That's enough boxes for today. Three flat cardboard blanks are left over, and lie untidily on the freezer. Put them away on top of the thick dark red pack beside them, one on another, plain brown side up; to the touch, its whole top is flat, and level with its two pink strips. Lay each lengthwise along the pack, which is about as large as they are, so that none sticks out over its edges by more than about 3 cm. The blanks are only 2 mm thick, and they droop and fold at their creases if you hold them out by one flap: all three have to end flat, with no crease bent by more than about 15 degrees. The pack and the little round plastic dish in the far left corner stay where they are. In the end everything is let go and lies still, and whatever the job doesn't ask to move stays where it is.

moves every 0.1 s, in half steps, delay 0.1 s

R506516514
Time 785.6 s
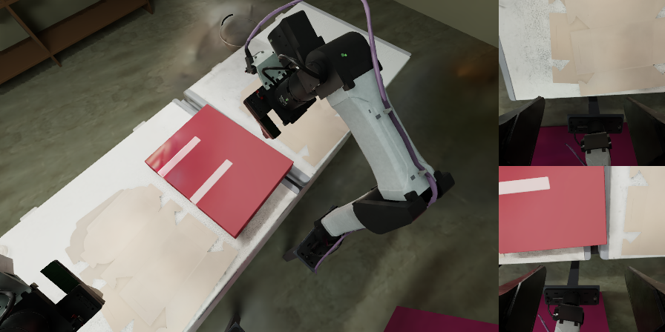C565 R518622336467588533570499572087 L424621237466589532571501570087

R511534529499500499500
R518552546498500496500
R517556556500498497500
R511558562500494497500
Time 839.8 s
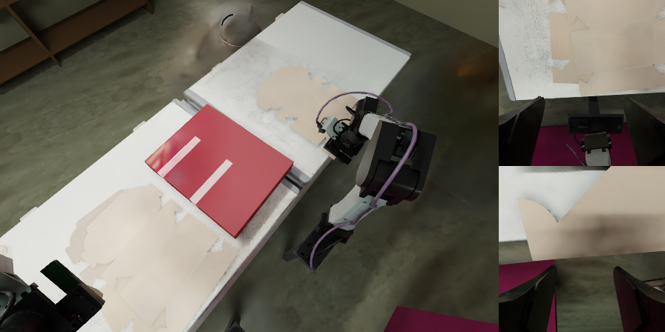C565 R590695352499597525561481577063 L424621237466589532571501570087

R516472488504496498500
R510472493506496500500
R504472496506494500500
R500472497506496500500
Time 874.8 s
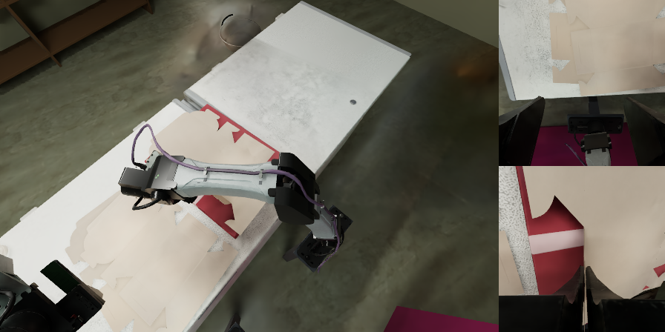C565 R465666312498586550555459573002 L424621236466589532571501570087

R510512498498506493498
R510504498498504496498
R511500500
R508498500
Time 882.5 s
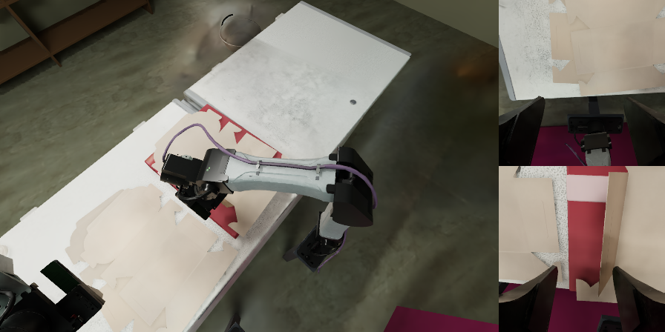C565 R472667296471595513559506581061 L424621236466589532571501570087

R482546478501504496500
R488558484501506493500
R491564486500506492500
R494562489498506490500
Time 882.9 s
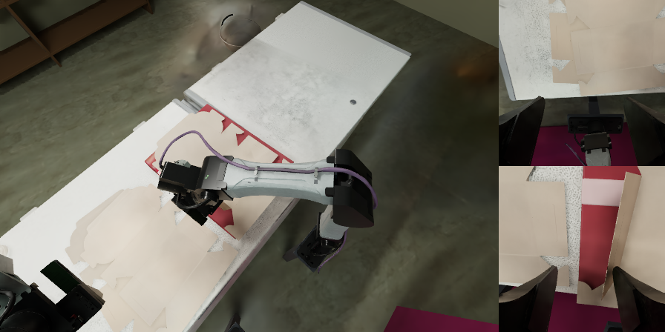C565 R471669294470594514559507581061 L424621236466589532571501570087

R495558490500506492500
R494554489500504492500
R497552489500504492500
R497552489500504492500
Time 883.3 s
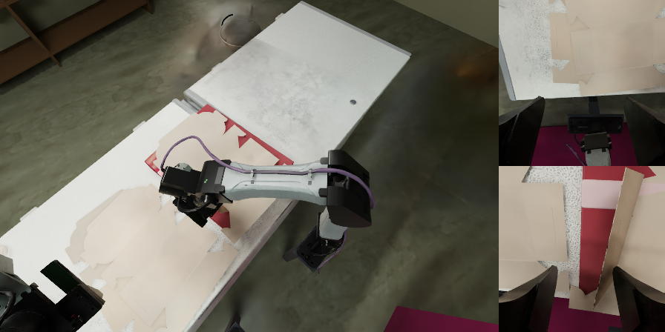C565 R470672294470594514559506580061 L424621236466589532571501570087

R498556490498504490500
R498554490498504490500
R498550490498504490500
R500544489497502492500
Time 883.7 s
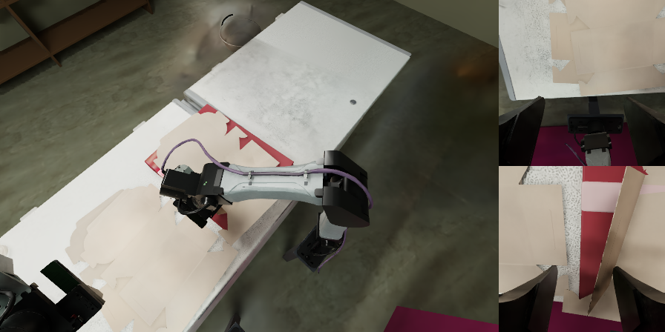C565 R470675294471594515560506580061 L424621236466589532571501570087

R500540489498502493500
R501538490497502492500
R501536490497502492500
R502534489497502492500
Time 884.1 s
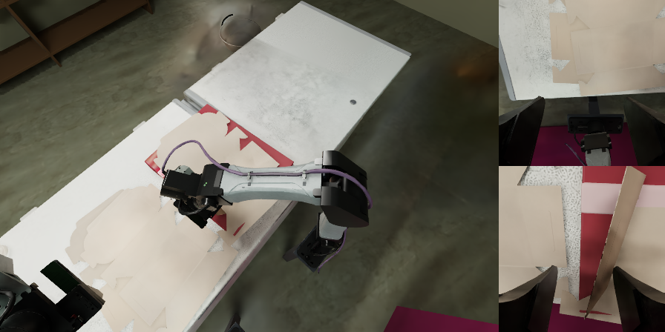C565 R470676294471594515560506580061 L424621236466589532571501570087

R502530489498502493500
R502522491500502494500
R503512494
R503510494
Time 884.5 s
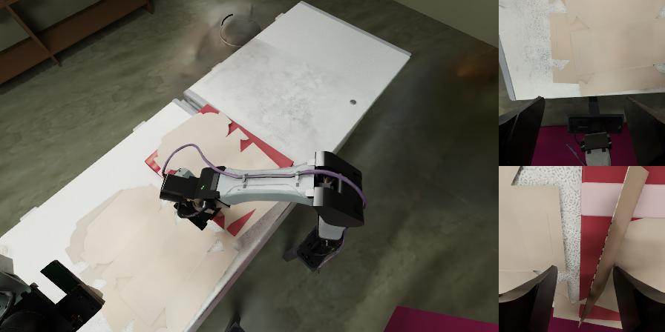C565 R470678294473595516560504580061 L424621236466589532571501570087

R503508494
R503508494
R503506494
R503506494
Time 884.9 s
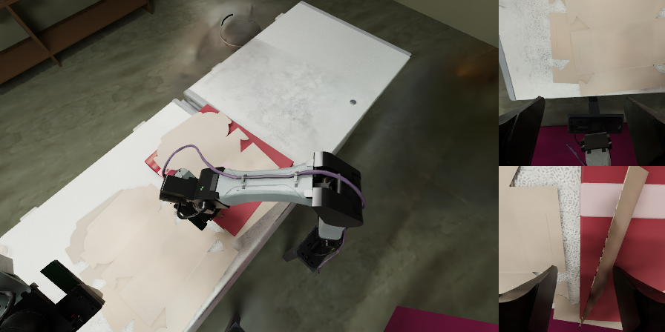C565 R470678294473595516561503579062 L424621236466589532571501570087

R503506494
R503506494
R503506494
R504506496
R503506494
R503506494
R504506496
R506492497
R504478498
R503456508
R502436518
R496416531
R495404544
R505426542
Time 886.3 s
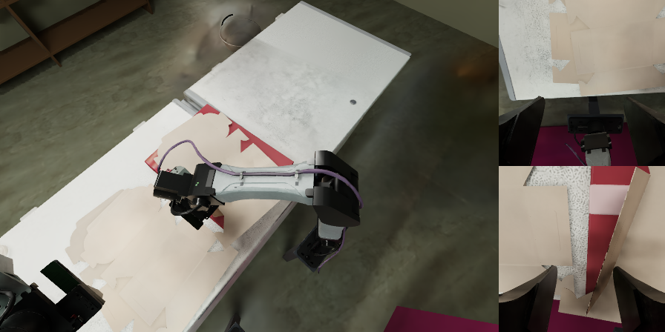C565 R467671294472595513562507579062 L424621236466589532571501570087

R517454532503496494500
R525474520504494493500
R521478516503494494500
R514472521504496498500
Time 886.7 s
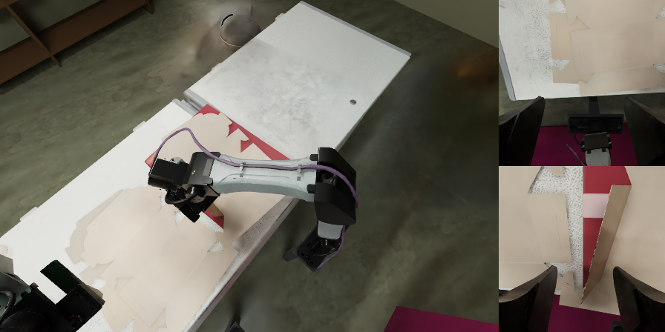C565 R467669296474596513562506578062 L424621236466589532571501570087

R511472521506496500500
R508474518506496500500
R505478513
R503484506
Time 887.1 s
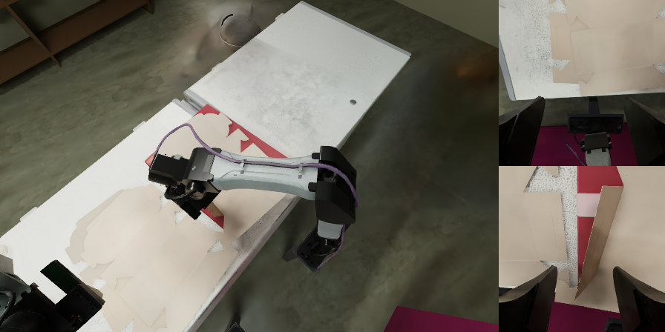C565 R468666298475596513560505580062 L424621236466589532571501570087

R502488504
R500492503
R499492501
R497492503
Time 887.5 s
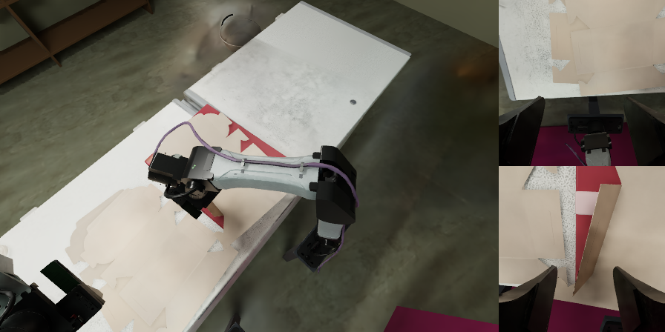C565 R469666298475596513560505580062 L424621236466589532571501570087

R497492503
R497492503
R499492501
R499494501
R499496501
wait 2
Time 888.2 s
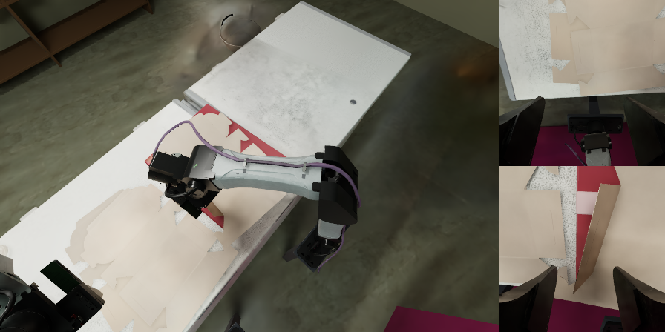C565 R469665298474596513560505580062 L424621236466589532571501570087

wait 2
R507482507 L508508518
R512460511 L516516536501500499500
R535456524 L525528561504502490493
R560462536501500496500 L529534572507500487493
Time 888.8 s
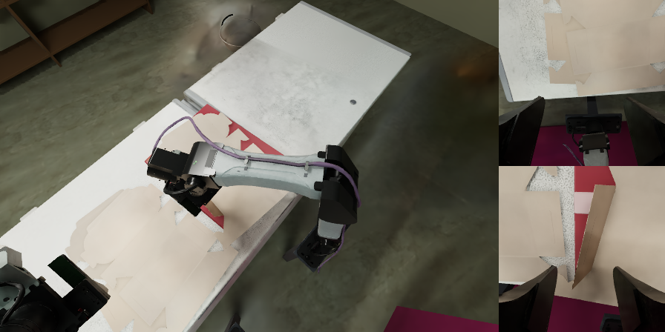C565 R469660300473595515561505579062 L427623241470589533573500568085

R578474539501498493500 L525534577509498484500
R586494536500496489500 L523542581509496478493
R591514531497494486500 L524544587510496477493
R592524530495492485500 L529544589512498475500
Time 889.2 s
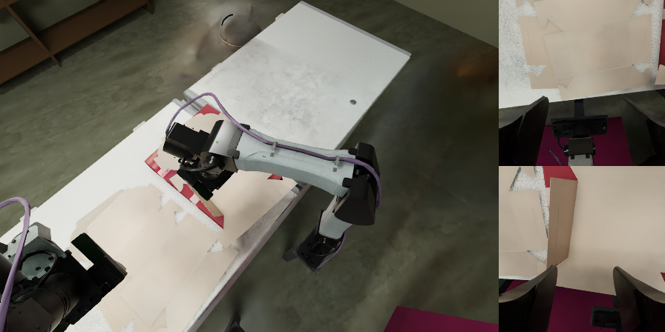C565 R481654309473595518564503577062 L431628251476591535573493568075

R588524532494492486500 L535542592513500474493
R585522529494490489500 L537540593514502472493
R582522526494490489500 L537540593514502472500
R582522523493488490500 L538542595513502471493
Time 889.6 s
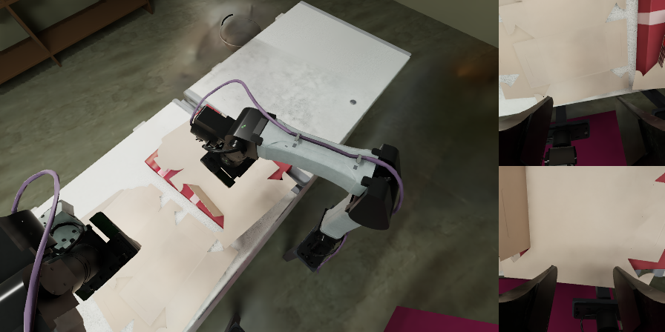C565 R495655317478595520566499575062 L436633264486591540573482566068

R580522525493488490500 L541542594513502471493
R580524525491488492500 L541542594513502471495
R578524525491488492500 L542542593513502471493
R576524524491486492500 L542542593513502471493
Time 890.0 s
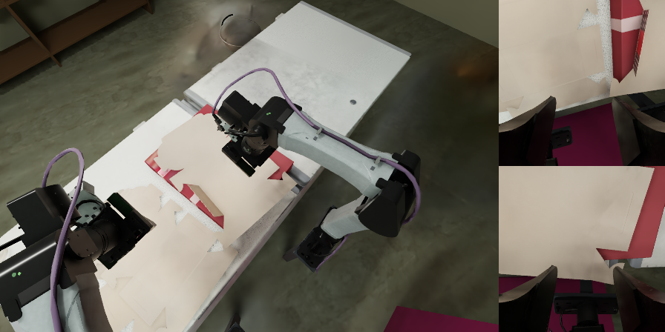C565 R508655325482596522567496574062 L441639276497590544572472563059

R575524522491486492500 L544542592513504471500
R575524522490486493500 L545548590513504471493
R575526522490486493500 L546550589513504468493
R573526524490486493500 L548552587513504468495
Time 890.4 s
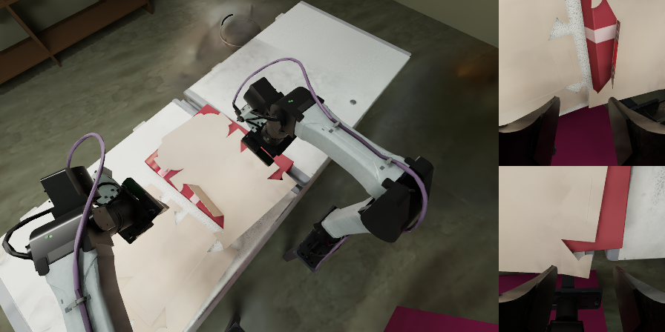C565 R521655333485596522568494573062 L447645288508588548569461561050

R565536521490484496500 L546558577512504473495
R553544516490484499500 L542560563510504477495
R540548510490484499500 L539556552509504478500
R526542510493486502500 L532546545509502481500
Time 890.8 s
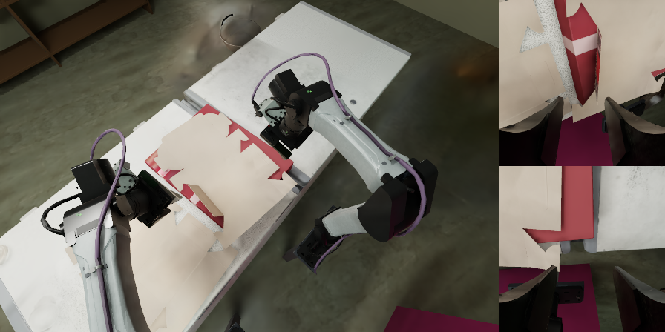C565 R534659337490598519567493574062 L452654297517585550566453558045

R512536514496486504500 L527538538508502486500
R502538513497488506500 L525534531507502487500
R498540509495490506500 L524532527504502490500
R493542505495492506500 L522532523501502490500
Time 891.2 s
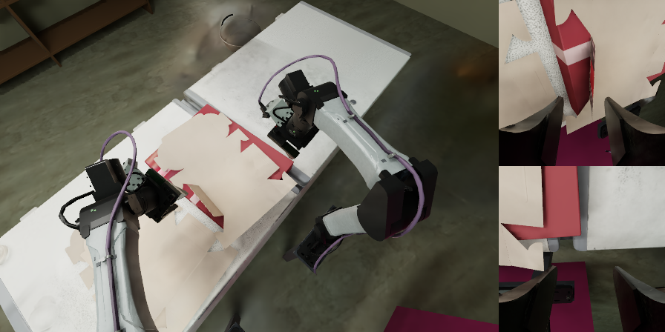C565 R537661339490598519565492576062 L454658300519583553565449557045

R492540506495492506500 L522532520501502490500
R493542505495492506500 L522532517501502490500
R493542505493494507500 L522532515500502492500
R492542503492494506500 L520530513500502492500
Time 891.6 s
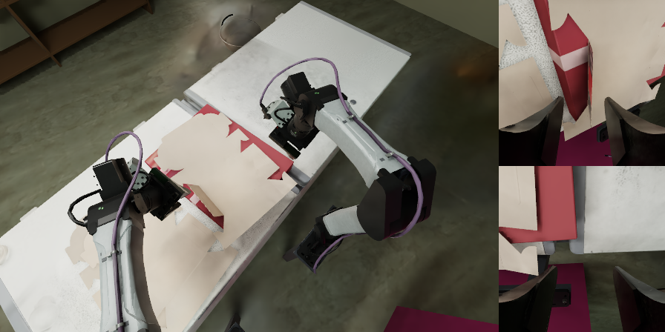C565 R538664340489597520565492576062 L455660302519583553564449557045

R489538500492494506500 L519526512500502492500
R487534499492492506500 L516522509500502492500
R487534496490494505500 L514520508500502492500
R487532496490494505500 L514520508498502493500
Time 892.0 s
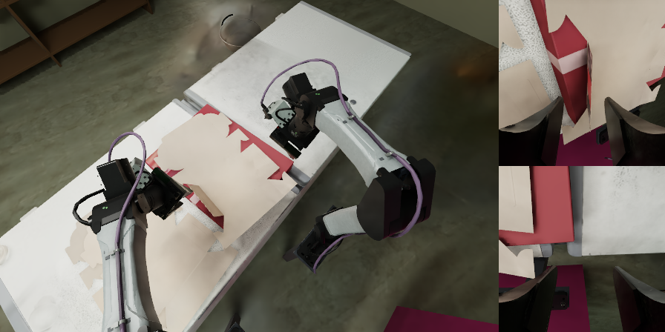C565 R539664341489597521564491576062 L455661303519582554564448556045

R488532495490494505500 L514520505497502492500
R488532495490494505500 L514520505497502492500
R490528496492496503500 L514516502498502493500
R493516499494498503500 L511508502500502494500
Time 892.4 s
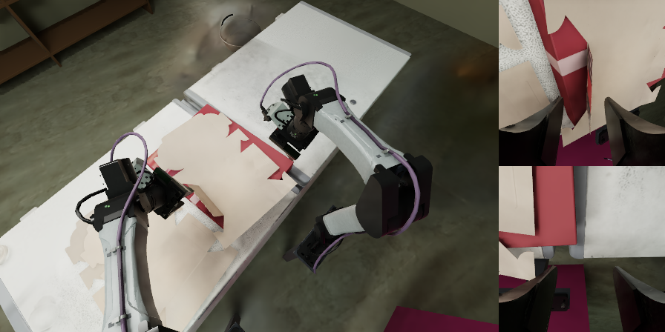C565 R538668340487598517563495577062 L456663303521582553563448557045

R494506500 L506500503
L502496504
hold
hold
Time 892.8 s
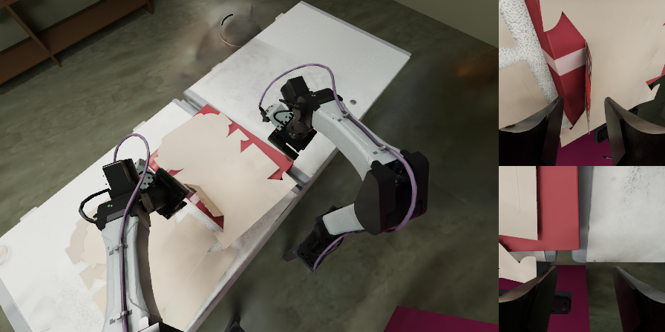C565 R537668341486598516563496578062 L457664303523582553563446556045

hold
L503504508497500503500
L506508517495500506500
L509516522495500509488
L505516524496498510488
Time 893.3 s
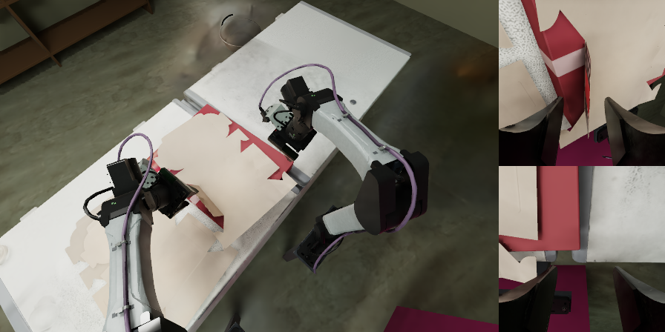C565 R537668341486598516563496578062 L460666305525583550564447556040

L497514521498496511492
L488510519500494511500
L485508516500494511489
L485506516502496510490
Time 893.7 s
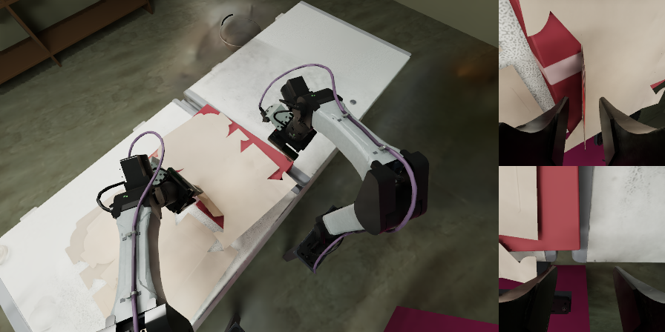C565 R537668340486598516563496578062 L462669307524584549564448557029

L488510516502496510494
L489514515500496508500
L491510510500496508500
L489510506499496507489
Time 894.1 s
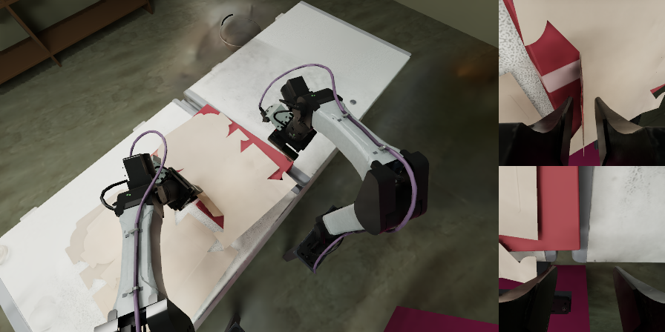C565 R537668340486598516563496578062 L462670309523583550564448556023

L490510505499496507489
L490510502498496509481
L489510500498496509487
L490508499496496507500
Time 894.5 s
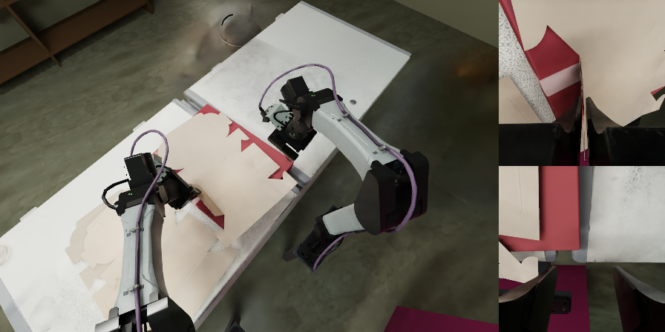C565 R537668340486598516563496578062 L462671309522583550565449557002

L490506499497498506500
L490506499497498506500
L490504499497498506500
L493504499499498504499
L493504499
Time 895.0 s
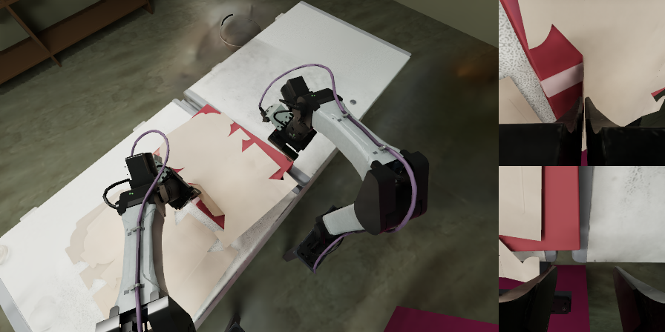C565 R537668340486598516563496578062 L462671309522584550565449557002

L493502499
L493502499
L493502499
L493502499
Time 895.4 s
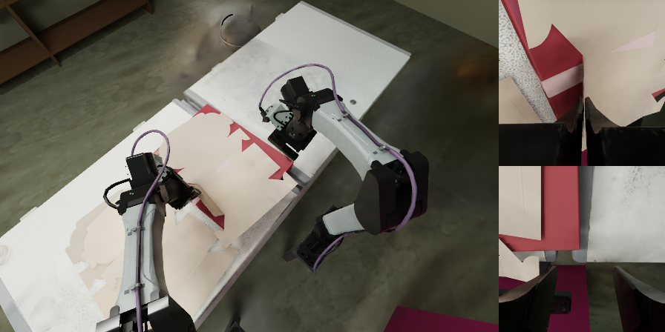C565 R537668340486598516563496578062 L462671309521584550565450557002

L496502499
L496502499
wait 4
L500496500503498497499
L501492499505496494499
L503490497515492484499
L506488497523488475499
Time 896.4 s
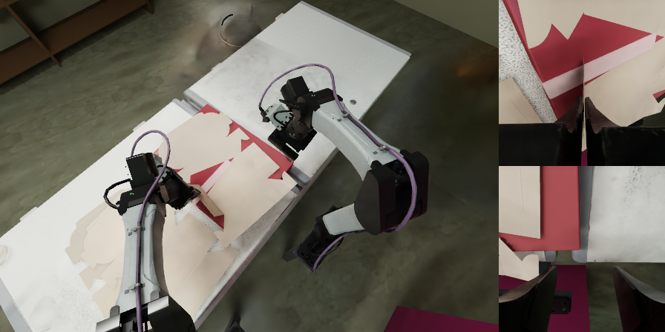C565 R537668340486598516563496578062 L462672309521583551564449557002

L507488495533486467499
L508488497537484463499
L513490498539484460499
L516490501541486461499
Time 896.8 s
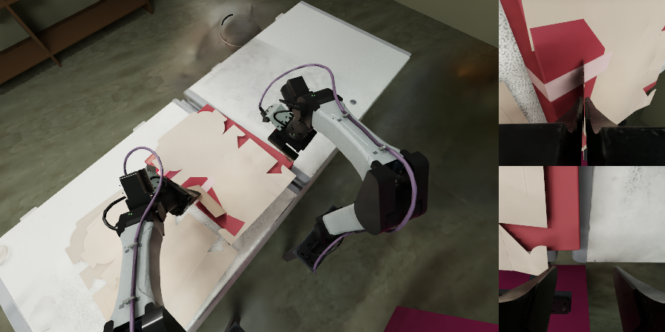C565 R537668340486598516563496578062 L461673308527570566549431553002

L519492503537490466499
L519492506533492470499
L516490506526496478499
L516490504521498484499
